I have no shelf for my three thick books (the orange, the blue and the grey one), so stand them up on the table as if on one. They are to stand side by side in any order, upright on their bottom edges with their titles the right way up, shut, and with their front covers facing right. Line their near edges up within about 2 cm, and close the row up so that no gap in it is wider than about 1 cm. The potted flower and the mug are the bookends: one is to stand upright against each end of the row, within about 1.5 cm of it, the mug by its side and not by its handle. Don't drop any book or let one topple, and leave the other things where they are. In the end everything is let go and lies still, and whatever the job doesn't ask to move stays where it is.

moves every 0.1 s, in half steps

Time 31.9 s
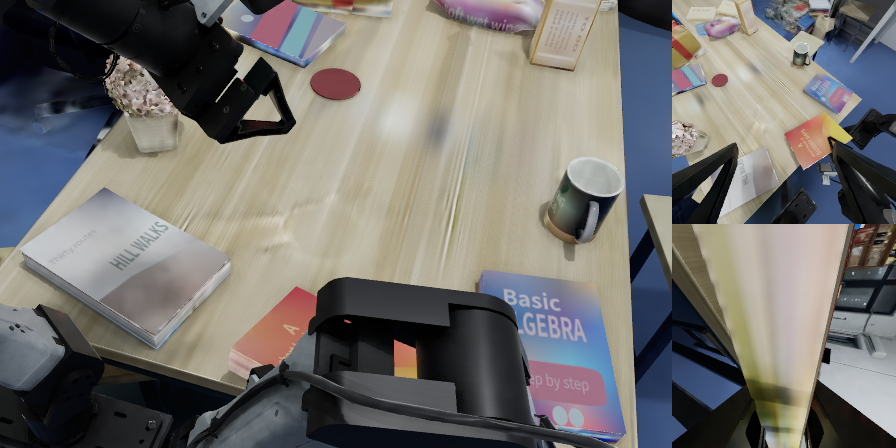C549 R519664334552546573522411540031 L493587374558573537557496418098

R481432507500500510490 L494490501
R477438508502498514490 L498494500
R472438513505496517490
R476438514506494515490
R476436514506494515490
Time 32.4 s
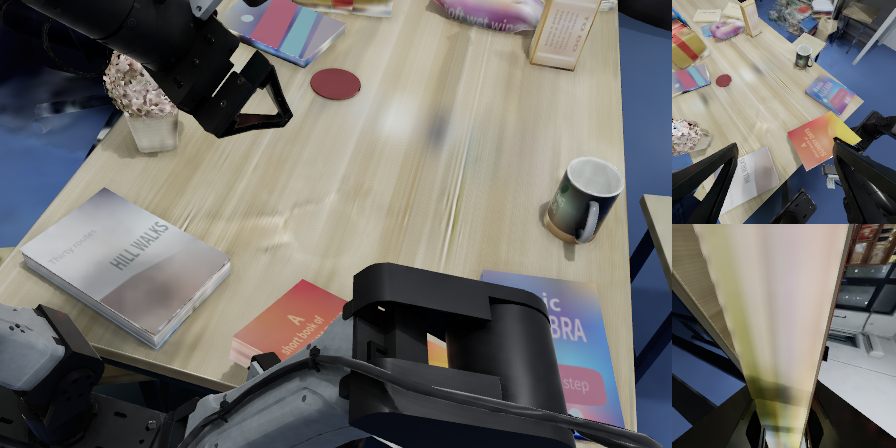C549 R520656334554547570522412542031 L492586374558572538558497419098

R474440514507494517490
R476446514507494517490
R478450514506494515490
R478450514508494515490
R478452514508494515490
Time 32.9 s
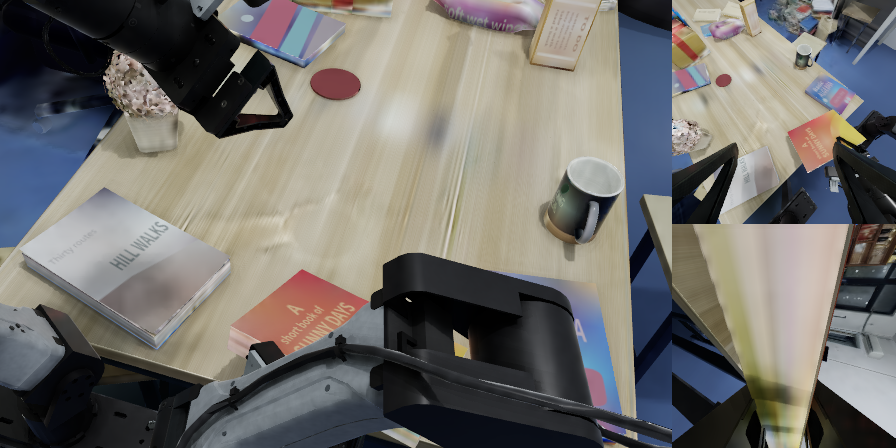C549 R520652333554547570521412542031 L492586374557572538558497419098

R478452514509494517490
R478454514509494517490
R476458514509494517490
R478464516509496517490
R478466516509496517490
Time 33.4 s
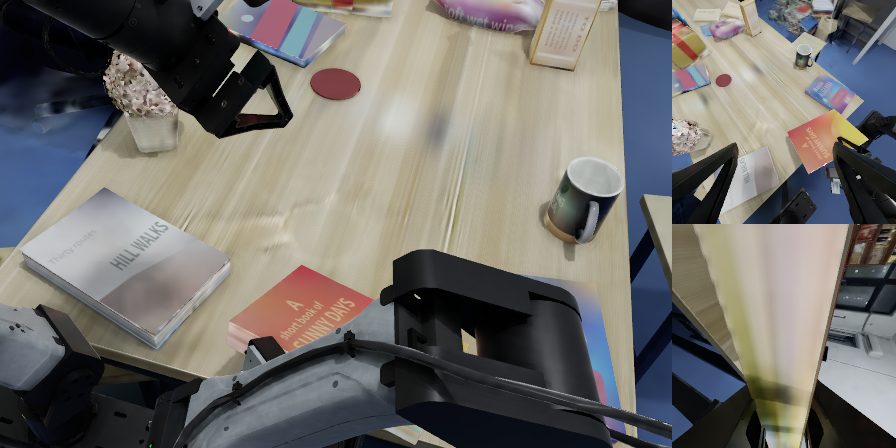C549 R519650333554547570522412542031 L492586374557572538558497419098

R480466513509494517490
R478466514509494517490
R482472513508494513490
R486480512507496509490
R493490509505496503490
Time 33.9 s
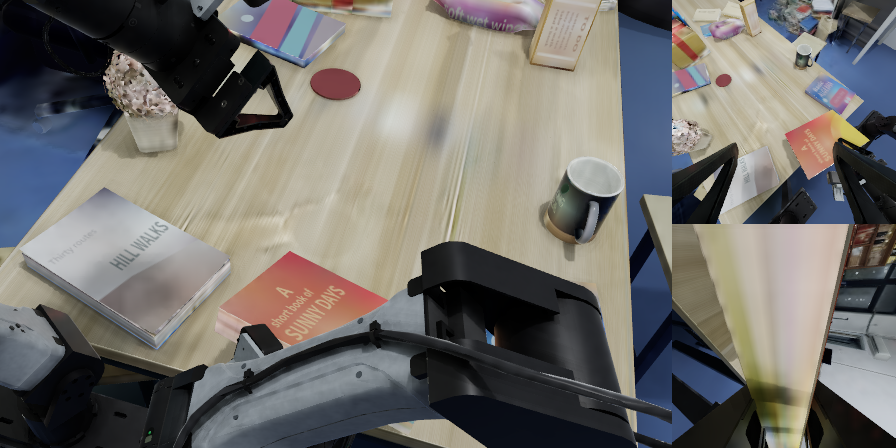C549 R517646335549548573526412541031 L492586374557572538558497419098

R497494505
R499498504
hold
hold
hold
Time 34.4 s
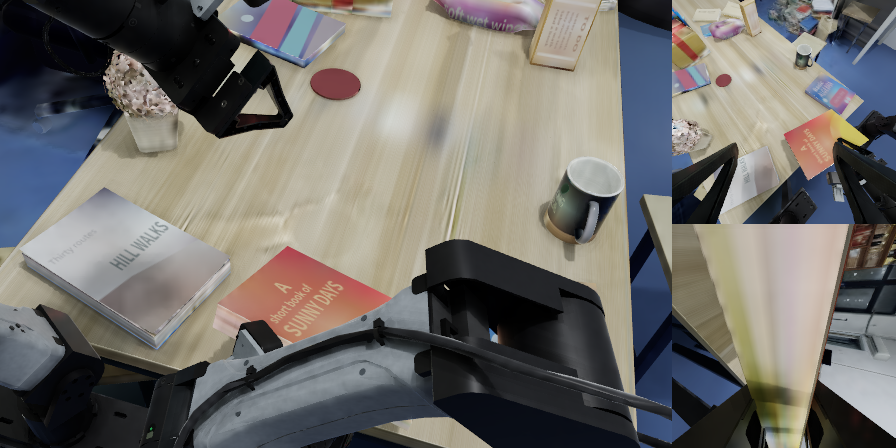C549 R516645335548548573526412540031 L492586374557572538558497419098

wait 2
R494498511503500504490
R488496524505498507490
R473490547512496512490
R462482565516492514490
R461478563516490512490
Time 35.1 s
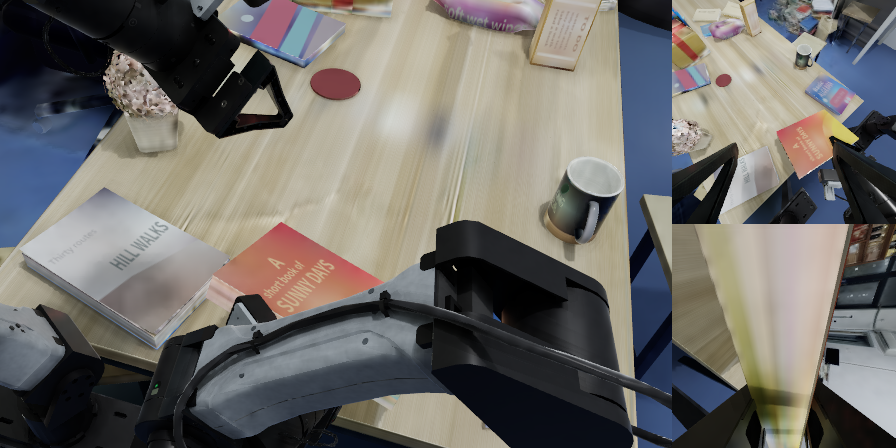C549 R513645343545549575535413535031 L492586374557572538558497419098

R460476567518490513490
R457478572521492517490
R463478561518494511490
R463472562520496511490
R458474569523496517490
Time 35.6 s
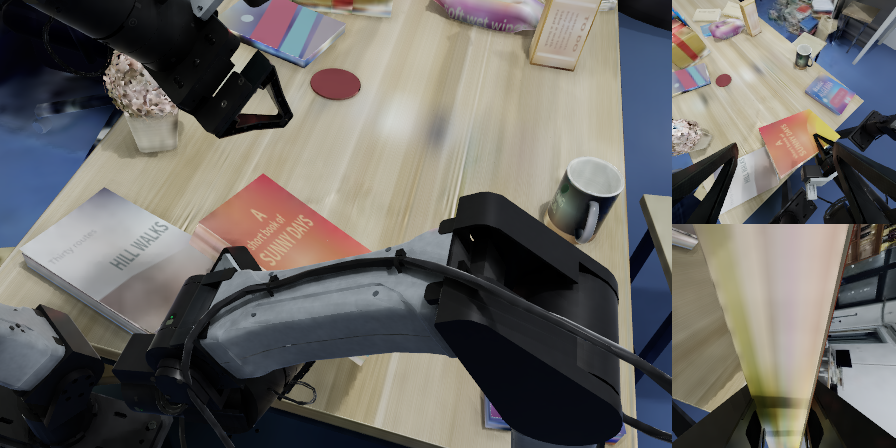C549 R505644357537548580552418525031 L492586374557572538558497419098

R463476561521496515490
R465474562520498511490
R460472569523500515490
R463472562522500513490
R464474564522500511490
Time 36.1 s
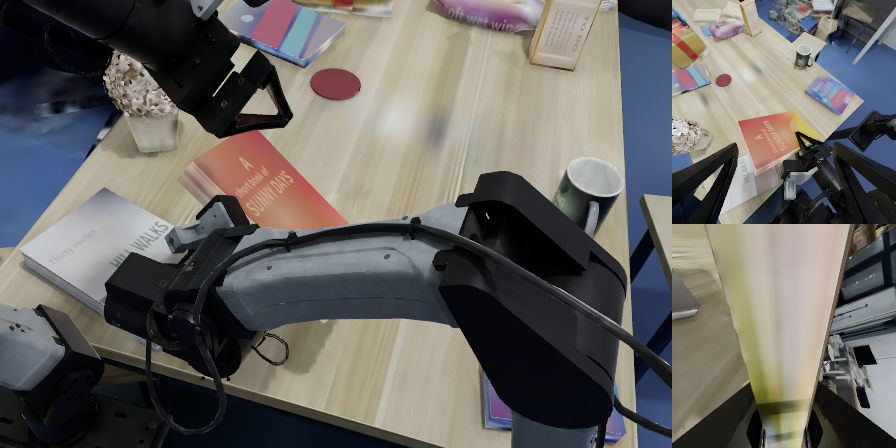C549 R499642368531545583564425516030 L492586374557572538558497419098

R458480569522502513490
R463484562520502509490
R466486564518502509490
R458490569518502513490
R461490563516502512490
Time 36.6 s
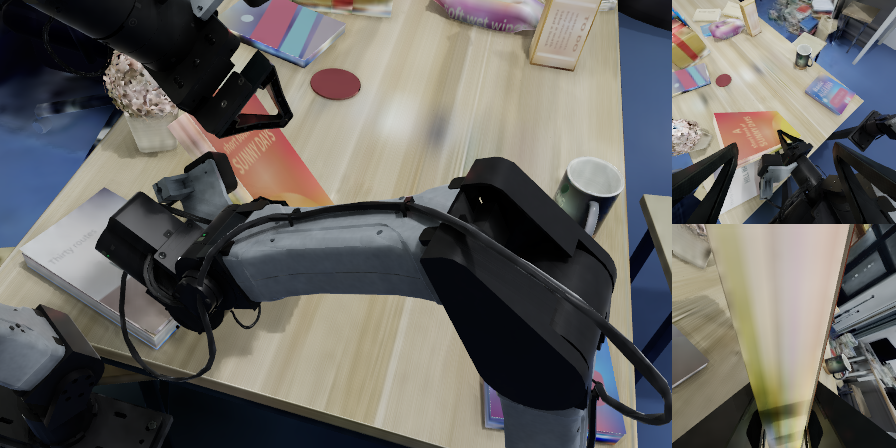C549 R491639382526540588577437506030 L492586374557572538558497419098

R460492565516502514490
R454492570517500520490
R456492566515500518490
R454492568515498518490
R446494571516496524490
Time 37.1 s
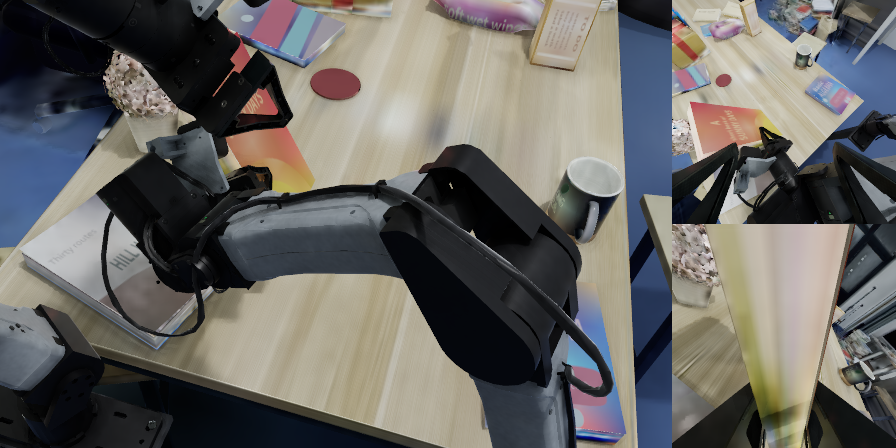C549 R484637395522533592587450497030 L492586374557572538558497419098

R448496565513494520490
R448498567514490522490
R443498572516488526490
R444498566514488522490
R440498568514486522490
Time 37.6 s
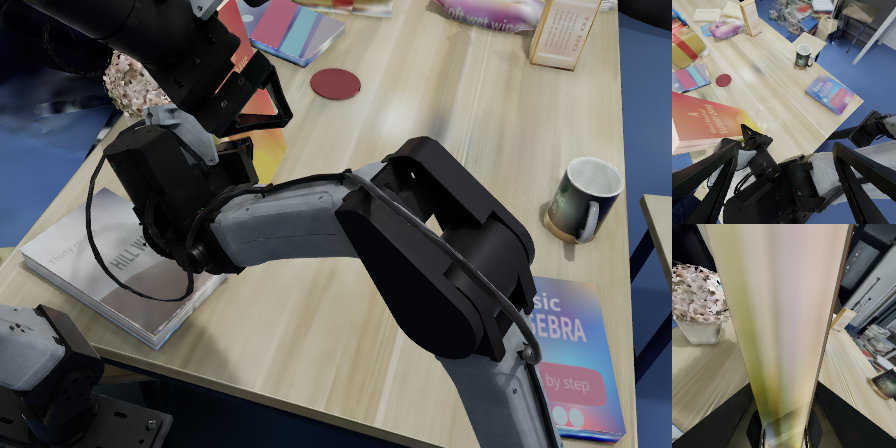C549 R478637408518525595594466491030 L492586374557572538558497419098

R435498573517484528490
R438496567514482526490
R436496569517480528490
R431494576521480531490
R433492565519478527490
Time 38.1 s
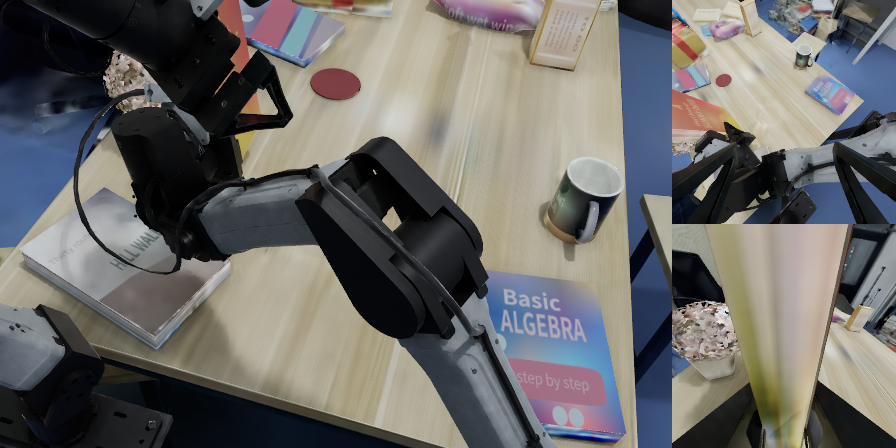C549 R471637422513515598598485489030 L492586374557572538558497419098

R434494567518476525490
R430492572521476529490
R431494574523476531490
R436500567520474527490
R446512555517476520490
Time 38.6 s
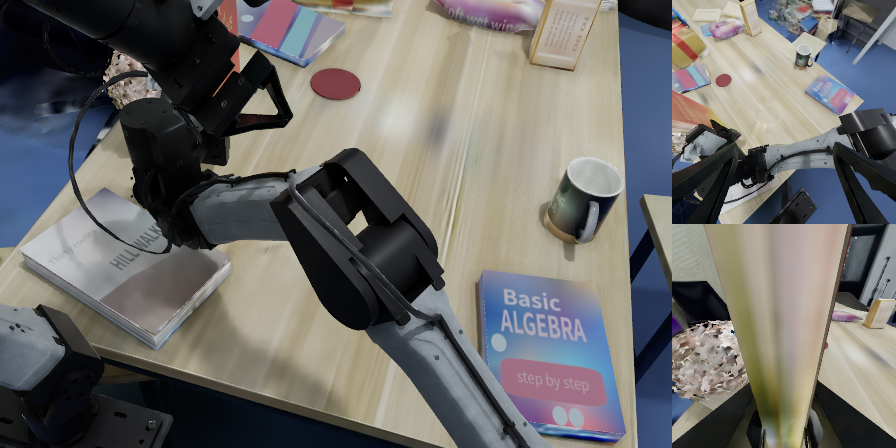C549 R466639435510506599599500490030 L492586374557572538558497419098

R449520551515476516490
R456520539512478512490
R458518531510478511490
R461516520509478507490
R460514516507476505490
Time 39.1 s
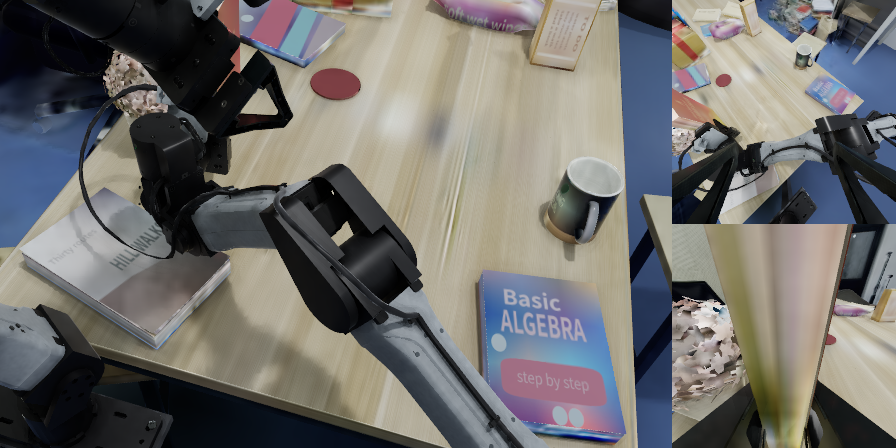C549 R466649440511506599599502489030 L492586374557572538558497419098

R459524511502476502490
R459534509500476498490
R460536506498476498490
R462538504498476498490
R460520504500478500517
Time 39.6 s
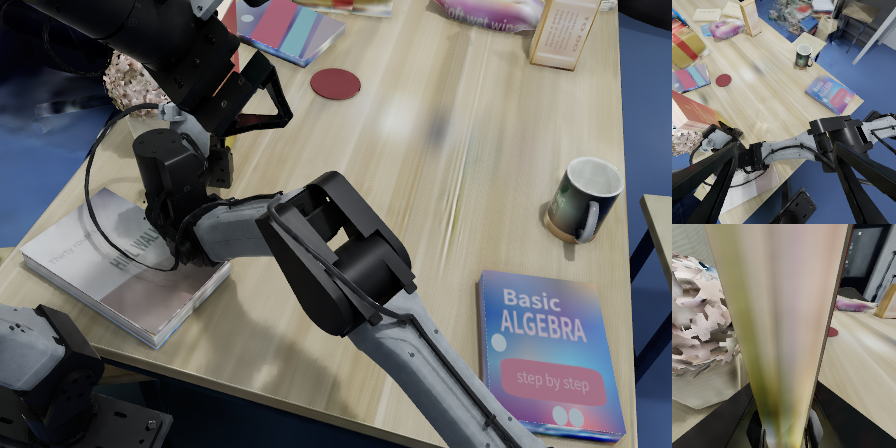C549 R466656440510509599600498490030 L492586374557572538558497419098

R462512502502478502517
R462512500502478502514
R463524496498478498500
R462526480497478496500
R460526464497478496500
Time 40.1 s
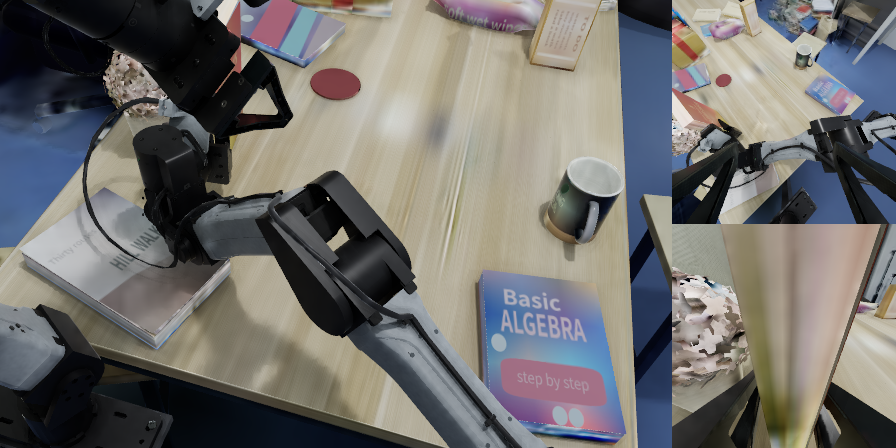C549 R466654440510507599600501490046 L492586374557572538558497419098

R460524439495478497500
R453516422495478497500
R449504419498478498500
R454502436498480498500
R462504449497480496500
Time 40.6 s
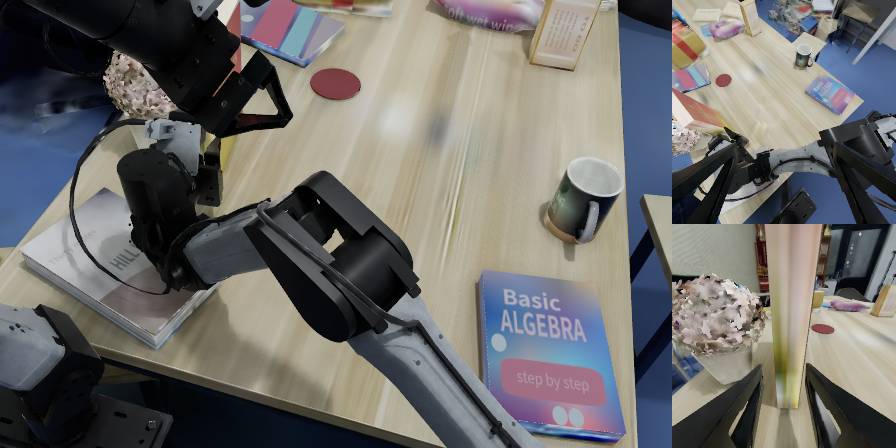C549 R463653429508507599600501491046 L492586374557572538558497419098

R469504456497482496500
R468500450497482496500
R461492445498480498500
R461498456498480498500
R465506471498480498500
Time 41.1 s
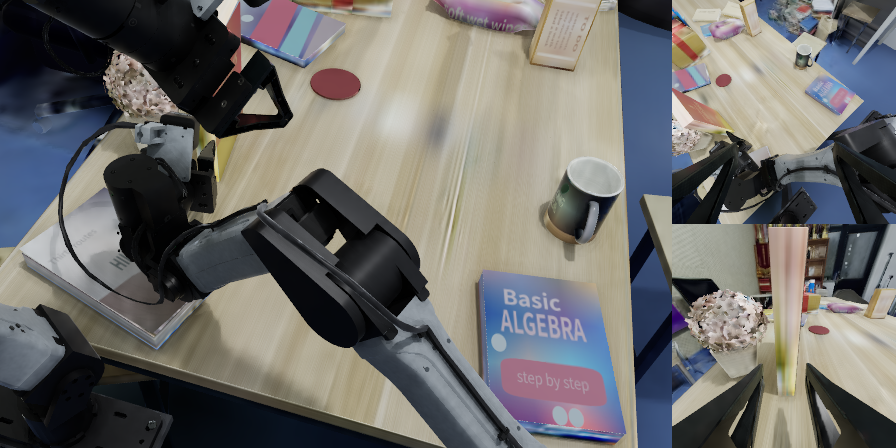C549 R462649422509506599600501491046 L492586374557572538558497419098

R469520483495480497500
R472528486495480495500
R472526486495480495500
R470526487495478495500
R468522489497480496500
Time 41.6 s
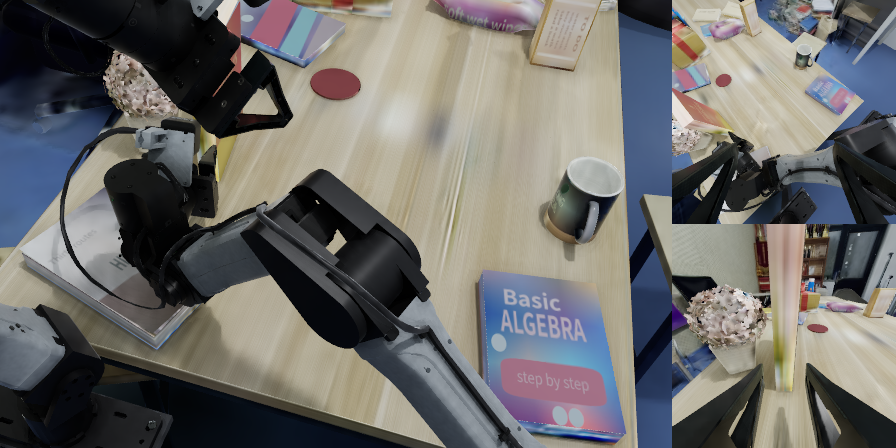C549 R463650421508507599600500492046 L492586374557572538558497419098

R468512493498482498500
R475508496498486498500
R486508500497490496500
R494508501497494496500
R498506500
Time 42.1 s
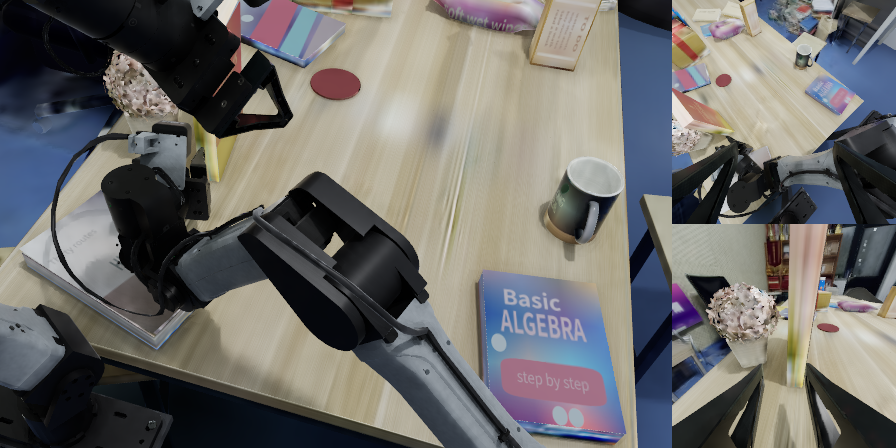C549 R459651420501508600600501499046 L492586374557572538558497419098

R500504502
R502502502
R504502501
hold
hold
hold
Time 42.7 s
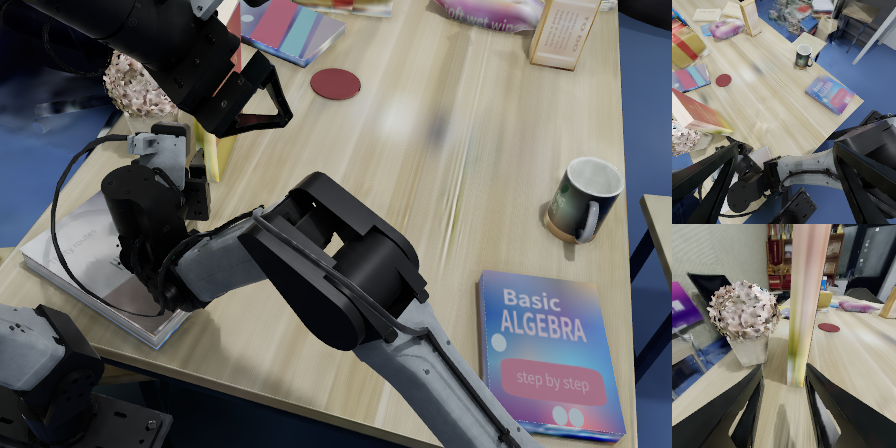C549 R458651420500509600600500500046 L492586374557572538558497419098

R503504493495494497533 L489510518501496506460
R503506483489488496533 L476520538502492512460
R500502474483480495514 L465530558503490520460
R493488471482474499500 L458538565502492524460
R488480476485476506500 L464536554501496522460
